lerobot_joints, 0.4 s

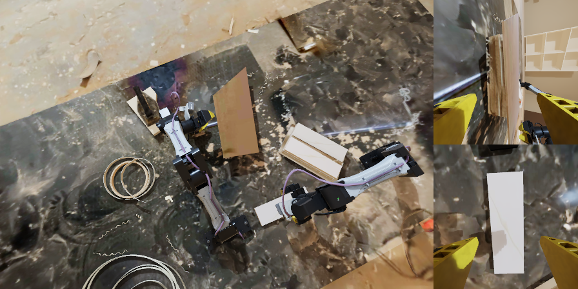R joints 91 132 115 -55 2 5, -7 123 85, 2 32 -95, 100 -6 0, 94. L joints 4 143 115 -68 72 14, 471 273 100, 3 -95 -30, -12 -31 94, 94. Camera 114 395 1023, 25 -11 -96, -42 -91 0
{"right_j1.pos": 91.3, "right_j2.pos": 131.5, "right_j3.pos": 114.9, "right_j4.pos": -54.9, "right_j5.pos": 1.9, "right_j6.pos": 4.6, "right_grip.pos": 99, "left_j1.pos": 3.6, "left_j2.pos": 143.1, "left_j3.pos": 115.0, "left_j4.pos": -68.2, "left_j5.pos": 72.0, "left_j6.pos": 13.9, "left_grip.pos": 99}

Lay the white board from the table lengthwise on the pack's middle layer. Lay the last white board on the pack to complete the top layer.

{"right_j1.pos": 91.3, "right_j2.pos": 131.5, "right_j3.pos": 114.6, "right_j4.pos": -54.6, "right_j5.pos": 1.9, "right_j6.pos": 4.6, "right_grip.pos": 99, "left_j1.pos": 3.6, "left_j2.pos": 143.9, "left_j3.pos": 115.0, "left_j4.pos": -69.4, "left_j5.pos": 72.8, "left_j6.pos": 14.2, "left_grip.pos": 100}
